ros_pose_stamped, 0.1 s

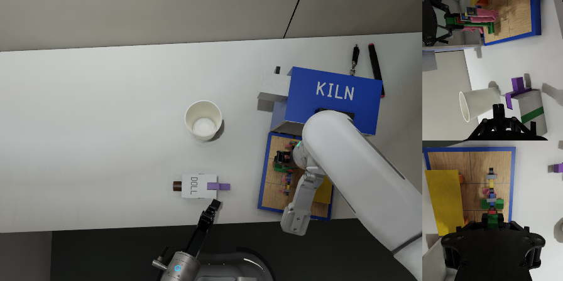R 540 -161 121, 1 0 -100, 17 99 0, 14. L 446 9 110, 78 -38 -50, -49 12 -86, 0. Camera 444 10 866, 19 1 -98, 1 -100 -1
right_pose: {position: {x: 0.5397, y: -0.1612, z: 0.1207}, orientation: {x: 0.085, y: 0.996, z: 0.001, w: 0.003}}
right_gripper: {position: 0.0138}
left_pose: {position: {x: 0.4463, y: 0.0085, z: 0.1101}, orientation: {x: -0.496, y: 0.709, z: -0.439, w: 0.244}}
left_gripper: {position: 0.0000}

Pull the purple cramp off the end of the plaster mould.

right_pose: {position: {x: 0.5395, y: -0.1610, z: 0.1206}, orientation: {x: 0.084, y: 0.996, z: 0.002, w: 0.003}}
right_gripper: {position: 0.0000}
left_pose: {position: {x: 0.4463, y: 0.0087, z: 0.1101}, orientation: {x: -0.496, y: 0.709, z: -0.439, w: 0.244}}
